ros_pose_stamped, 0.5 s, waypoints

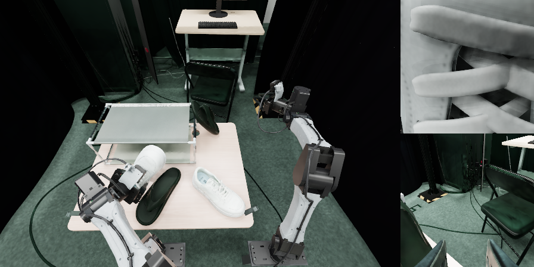R 593 -224 283, 75 64 -16, 65 -76 -1, 35. L 236 312 176, 72 -21 -66, -51 -81 -30, 83. Camera -52 65 816, 63 -1 -78, -2 -100 0
right_pose: {position: {x: 0.5934, y: -0.2241, z: 0.2831}, orientation: {x: -0.714, y: -0.262, z: -0.608, w: 0.227}}
right_gripper: {position: 0.0345}
left_pose: {position: {x: 0.2365, y: 0.3119, z: 0.1759}, orientation: {x: -0.857, y: 0.307, z: -0.414, w: 0.026}}
left_gripper: {position: 0.0826}

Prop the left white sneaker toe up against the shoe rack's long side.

right_pose: {position: {x: 0.5933, y: -0.2242, z: 0.2836}, orientation: {x: -0.714, y: -0.262, z: -0.608, w: 0.227}}
right_gripper: {position: 0.0340}
left_pose: {position: {x: 0.2524, y: 0.3637, z: 0.1863}, orientation: {x: -0.915, y: 0.120, z: -0.384, w: 0.006}}
left_gripper: {position: 0.0415}
